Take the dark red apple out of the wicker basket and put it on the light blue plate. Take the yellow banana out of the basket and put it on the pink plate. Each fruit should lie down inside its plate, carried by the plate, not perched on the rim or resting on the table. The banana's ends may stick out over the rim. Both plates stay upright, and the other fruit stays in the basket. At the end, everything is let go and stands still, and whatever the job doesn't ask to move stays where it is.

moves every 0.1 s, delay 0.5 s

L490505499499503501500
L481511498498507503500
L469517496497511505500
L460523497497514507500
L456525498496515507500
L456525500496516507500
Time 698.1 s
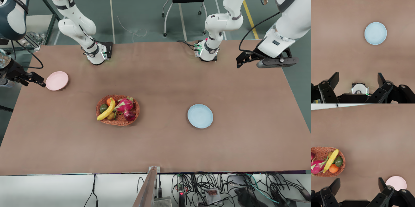C569 R344653333496600495400497508085e356595456 L609640348504600509400505497085e618595457

L456524501495516507500
L457522502495516508500
L458522503494516508500
L459521504494515507500
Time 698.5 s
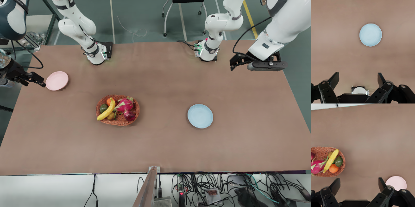C569 R344653333496600495400497508085e356595456 L602643346503600506400502505085e618595457

L459521504494515507500
L458520505494515507500
L458520505494516507500
L459520504493516506500
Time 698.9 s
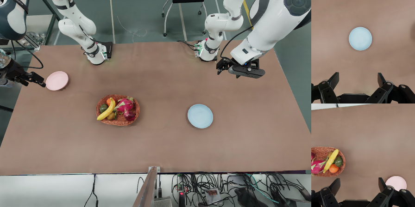C569 R344653333496600495400497508085e356595456 L588652343497600502403496522085e617595457

L459521503493516506500
L458521502493515506500
L458521502493515506500
L458522500493515506500
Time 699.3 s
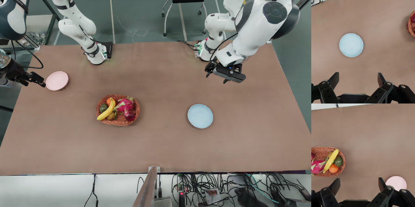C569 R344653333496600495400497508085e356595456 L575659341491600498407493537085e616595458

L457522499493515506500
L457523498494515506500
L456523497494515506500
L456523496493515505500
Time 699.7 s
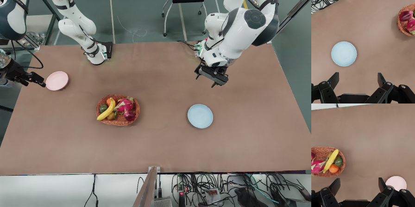C569 R344653333496600495400497508085e356595456 L563665340486599492414492551085e615595458

L456523496493515505500
L456523497493515505500
L456523497493515505500
L456522497492515505500
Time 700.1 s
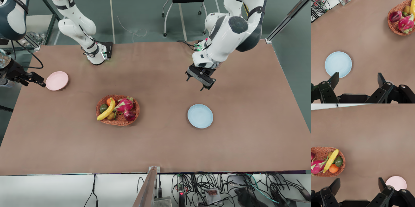C569 R344653333496600495400497508085e356595456 L551672339481597488423493564085e613595457

L456522496492515504500
L456522497492515504500
L456522496492514504500
L456522496492514504500
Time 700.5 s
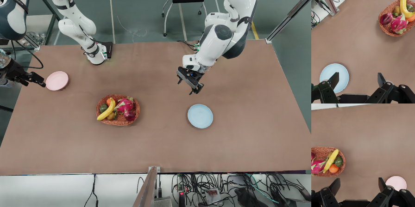C569 R344653333496600495400497508085e356595456 L538679338476596484434496575085e611596453

L457523495491514503500
L457523495491514503500
L457522494491514502500
L458522493490514502500
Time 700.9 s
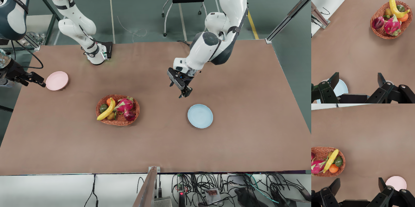C569 R344653333496600495400497508085e356595456 L525686336470593480445501584085e608598447

L457521491489514501500
L456520489489514501500
L454520488489514500500
L453519488489514501500
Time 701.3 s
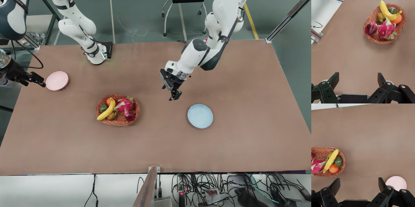C569 R344653333496600495400497508085e356595456 L513693335464590476457506590085e605600441

L453520487488513501500
L453520487488513501500
L453521487488513500500
L454521486488513500500
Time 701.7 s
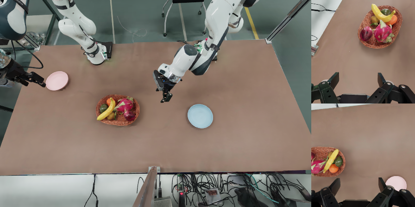C569 R344653333496600495400497508085e356595456 L501701335460587473468515594085e601604435

L455522484487513500500
L455523483487513500500
L456524482487512500500
L458523482487511500500
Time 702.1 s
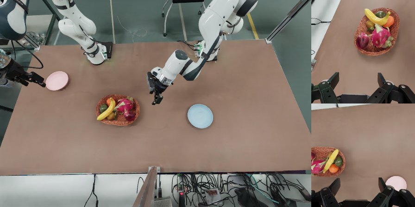C569 R344653333496600495400497508085e356595456 L489707334455584469480524595085e595610428

L467516483490509500500
L471514484490508499500
L476511485491507499500
L478508485491506499500
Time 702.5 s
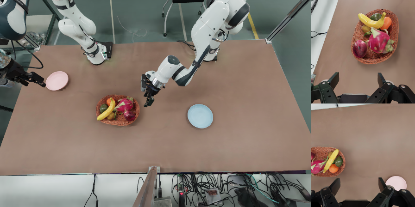C569 R344653333496600495400497508085e356595456 L477714332451580466491534594085e589617421

L480507487492505499500
L483505489493504500500
L486504490494504500500
L487503491494504500500
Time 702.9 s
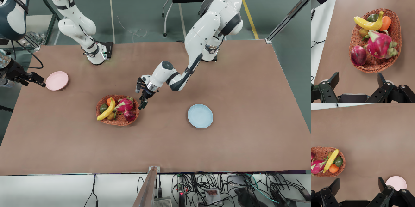C569 R344653333496600495400497508085e356595456 L468721329448578465499541591085e582625417

L489503491495504499500
L488503491495503499500
L488503491495503499500
L488503492495503500500
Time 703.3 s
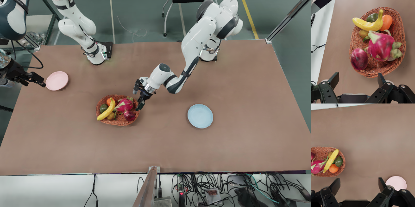C569 R344653333496600495400497508085e356595456 L463724328447576463503546589085e579630415

L490502492495503500500
L493500493496502500500
L495499493496501499500
L496497494496501499500
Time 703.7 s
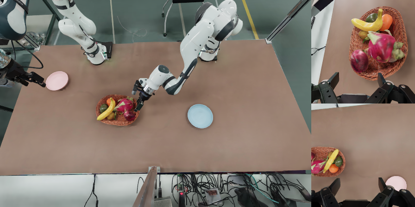C569 R344653333496600495400497508085e356595456 L461726327446575462505548588085e578632414

L496496494497501499500
L496496495497501500500
L497498495
L498500496
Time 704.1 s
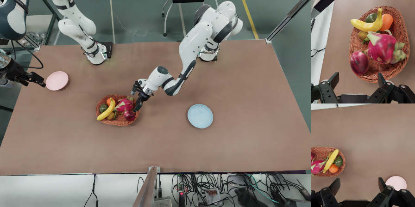C569 R344653333496600495400497508085e356595456 L459727326445574462506549587085e576634414

L499501498
hold
hold
hold
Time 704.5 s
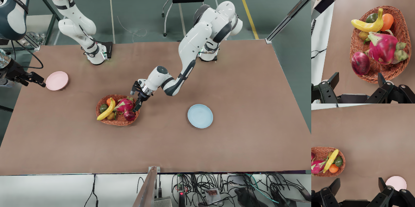C569 R344653333496600495400497508085e356595456 L459727326445574461507550586085e576634414

hold
hold
L497508497
L493517493
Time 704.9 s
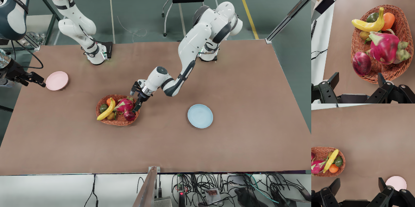C569 R344653333496600495400497508085e356595456 L458727325445574460508552585085e575635414

L488526488500499500500
L484533485
L481535483500498500500
L479533483
L478530483
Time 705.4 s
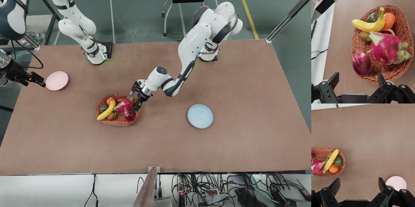C569 R344653333496600495400497508085e356595456 L458727324445573460507552585085e575636413

L478526483
L481523483
L483520484
L486517485
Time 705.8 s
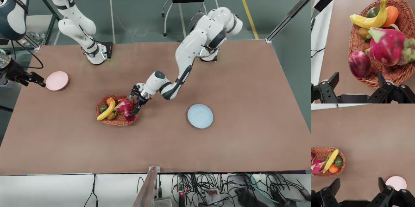C569 R344653333496600495400497508085e356595456 L455736321445573460506552585085e571644411

L488514487
L491511489
L492510491
L494508493
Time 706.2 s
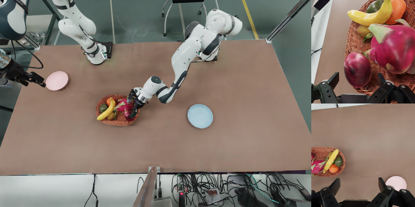C569 R344653333496600495400497508085e356595456 L449744318445573459505552585085e567655410

L495508494
L495508494
L495508495
L497506496
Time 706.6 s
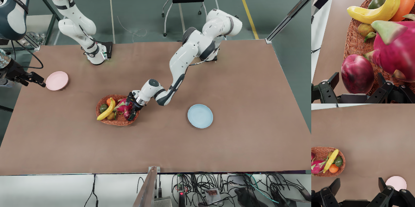C569 R344653333496600495400497508085e356595456 L446748315445573458504552585085e565664409

L498504497
L499503498
L500502499
L501501499502502499460
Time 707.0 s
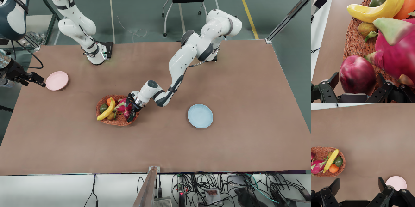C569 R344653333496600495400497508085e356595456 L444749313446573458504552585085e564669410

L501502500502502498460
L501501499502501499460
L502501498501501500460
L502501498501500500460
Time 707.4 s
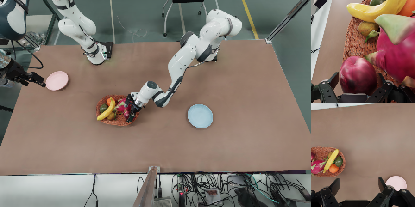C569 R344653333496600495400497508085e356595456 L444750313446572457504553585085e563672410

L502502498501500500460
L502501499500500500460
L502501499
L502501499
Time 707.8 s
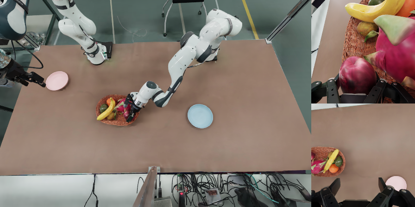C569 R344653333496600495400497508085e356595456 L443750313446574459506552585068e563672410

L502501499
L502501499
hold
hold
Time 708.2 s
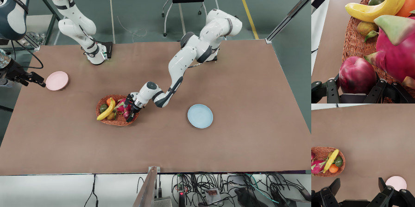C569 R344653333496600495400497508085e356595456 L443750313446574460506551586068e564672409

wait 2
R508508499500502500500 L501492500
R516516499500504501500 L501484500
R526525498501506502491 L501473501
R534531497501508502491 L501463502
R537534497500508503486 L507454507
R535535496500509504495 L512451515502500499490
R533535496500509504490 L518450522503500498490
R532535496500509504495 L522450526504500497490
R531534496500509504491 L528453528505500497490
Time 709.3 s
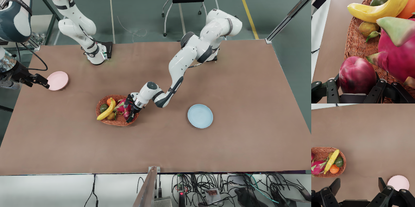C569 R348657333496600496401497511080e356595456 L444748311446573459505552585068e564671409

R532534496500509504500 L533456529506500496490
R532534496500509504494 L540465529508500495490
R532534495500509504500 L546472529509500493490
R532534495500509504495 L551481528510500491490
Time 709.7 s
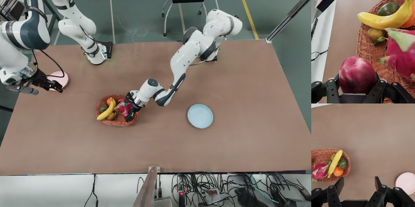C569 R359666333494600498402495518071e358595455 L445738310445572458505554584068e566663409

R533534494499509504500 L553487527511501489490
R533534494499509504500 L553492525511502489490
R533534494499509504500 L552495524511502489490
R533534494499509504500 L551496522510502489490
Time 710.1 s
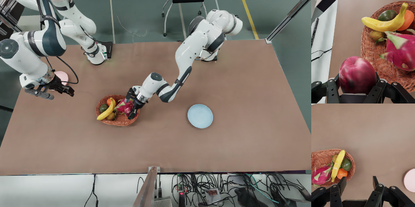C569 R370677333492600499404492527060e359595452 L454724312447575459506551586068e572645410

R533534494499508504500 L551497522510502489490
R533534494499508504500 L550496522510502490490
R533535494500508504500 L550495521510501490490
R533535494499508504500 L550494520510501490490
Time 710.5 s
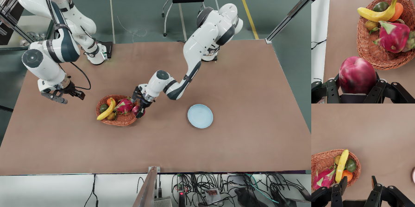C569 R381688332489599500407490535057e361596447 L468722314455583466510542590068e581635410

R533535492499508504500 L550494520510501490490
R533535491499508503500 L549494520510501490490
R532536490499508503500 L549494520510501490490
R531536489499507503500 L549495519509501490490
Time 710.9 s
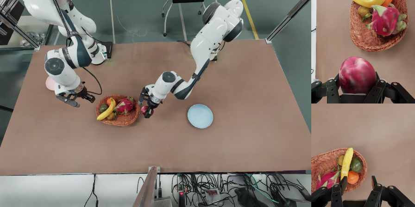C569 R391698332486599502410487542057e364598441 L483723315463590475515533593068e587629410

R530537489499506503500 L549495518509501490490
R527534489499505503500 L549496518509501491490
R523530489499505502500 L549496517509501491490
R516518490499503502500 L549497517509501491490
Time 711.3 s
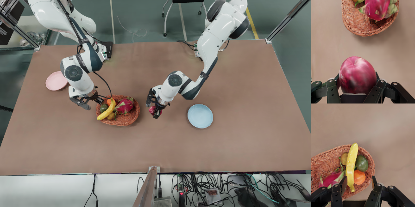C569 R400709332484599503414485548057e367601435 L498724316472595483518522596068e592625411

R509508491498502501500 L549497516508501491490
R505501491 L549497516508501491490
R503497493 L549497515508501491490
R502497494 L550498514508500490490
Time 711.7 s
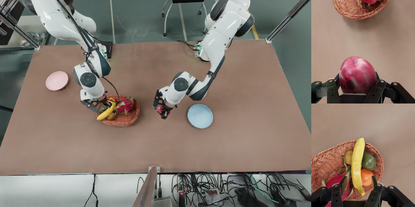C569 R408720332482598504417483553057e370605428 L513725317482598492520512597068e596623411

R501497494 L550498513507500490490
R502498496 L550498512507500490490
R502499497 L550498511506501490490
R502500499 L551498510506501490490
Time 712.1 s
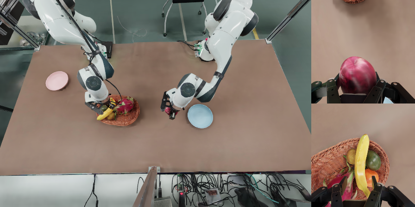C569 R411724331482598505418482554057e372607424 L525727318488599500522503598068e600622410

L551498508506501489490
L552498507506501489490
L553499506506501488490
L553500504505502488490
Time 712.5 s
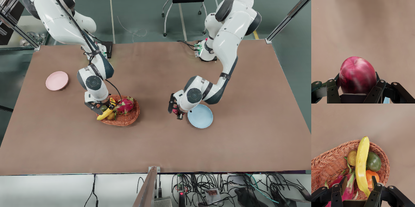C569 R411723330481598503418483555057e372607424 L541730320497599510521491597068e603622410

L552502502505502488490
L550506501505502488490
L549511500505502488490
L546517499506502488490
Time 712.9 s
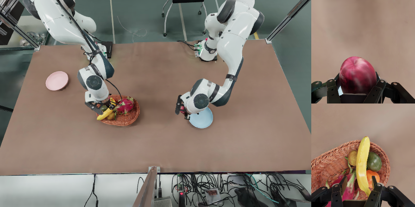C569 R411723330481598503418483555057e372607424 L555732322504598518521482596068e605622409

L541519498506502488490
L530515497504502490490
L524514495503502491490
L521511495502502491490
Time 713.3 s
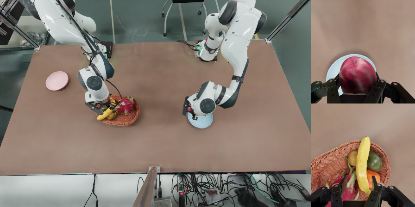C569 R411724330481598503418483555057e372607424 L569734324511596525520473594068e607623408

L520509496502502491490
L519507496501502492490
L515504495500502493490
L513502495500502493490
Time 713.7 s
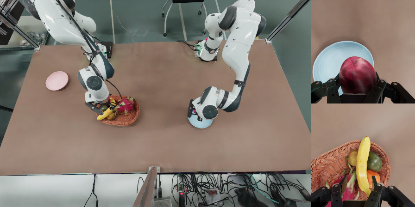C569 R411724329481598503418483555057e372607424 L580741325518593531518466592068e608626404

L512501495500502493490
L512501495500502493490
L512501495500502494490
L512502495500502494490
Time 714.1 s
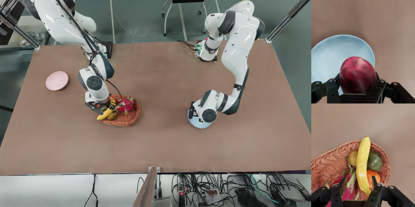C569 R411724329481598503418483555057e372607424 L585746325521592534517462591068e608630402

L511501496500502494490
L510498496500502494490
L508496495499502494490
L507494495499502494490
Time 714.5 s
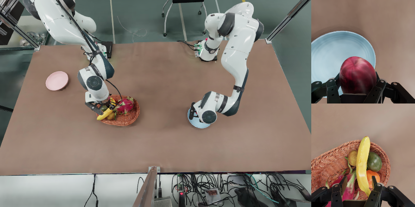C569 R411724330481598503418483555057e372607424 L586748325523591535517461590068e608631401

L506493495499502494490
L506493495499502494490
L504494496499501495490
L501497497499500497490
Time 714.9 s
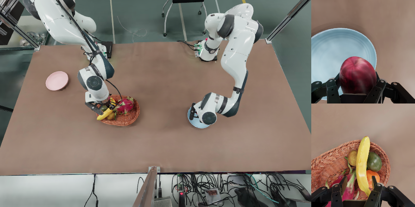C569 R411724330481598503418483555057e372607424 L588750326523590536516459590068e608633400

hold
hold
hold
hold
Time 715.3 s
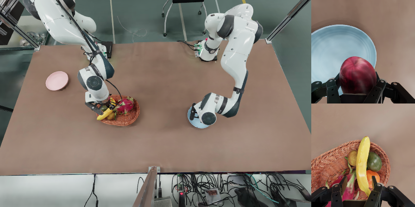C569 R411724330481598503418483555057e372607424 L589749325526589536517459590068e608633400

hold
hold
hold
hold
